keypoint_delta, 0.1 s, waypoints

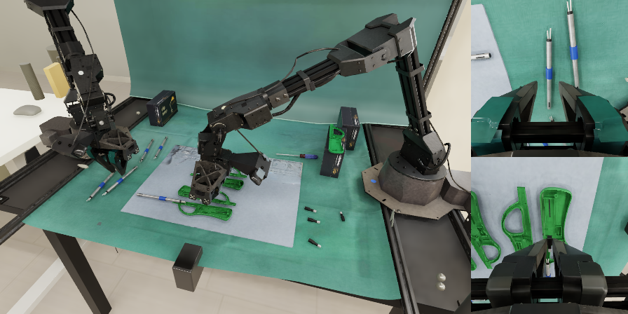R -69 449 482, -16 99 5, -26 1 -97, 5. L -326 446 594, 0 100 0, -93 0 36, 27. Camera 493, -1 57 82, 100 1 0

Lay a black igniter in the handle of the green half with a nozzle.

R499496500497500494500500504 L498501500496501501504500498
